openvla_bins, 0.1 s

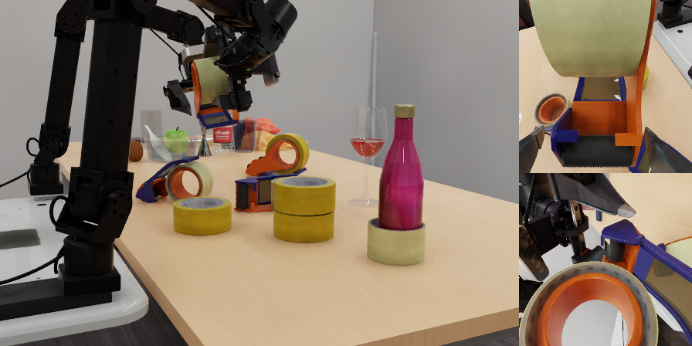R -90 -177 1131, -51 22 83, 21 97 -13, 85. L -98 -138 1217, 28 65 -70, -96 22 -19, 87. Camera 288, 0 -98 -18

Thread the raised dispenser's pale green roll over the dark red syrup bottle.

128 128 128 128 128 128 126 128 128 128 128 128 128 255
